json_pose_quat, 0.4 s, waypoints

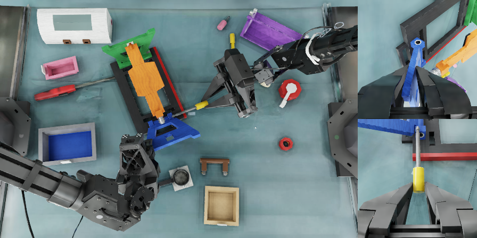R 92 -71 33, -33 77 -55, 92 39 -1, 13. L -29 74 70, 73 -8 -67, 67 21 71, 7. Camera -155 2 783, 26 0 -97, 1 -100 0
{"right": {"position": [0.092, -0.071, 0.033], "rotation": [0.397, -0.490, -0.732, -0.257], "gripper": 0.013}, "left": {"position": [-0.029, 0.074, 0.070], "rotation": [0.336, 0.588, 0.701, 0.224], "gripper": 0.007}}

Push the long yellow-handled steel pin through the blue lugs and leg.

{"right": {"position": [0.094, -0.065, 0.033], "rotation": [0.393, -0.497, -0.729, -0.260], "gripper": 0.000}, "left": {"rotation": [0.334, 0.588, 0.701, 0.225], "gripper": 0.000}}
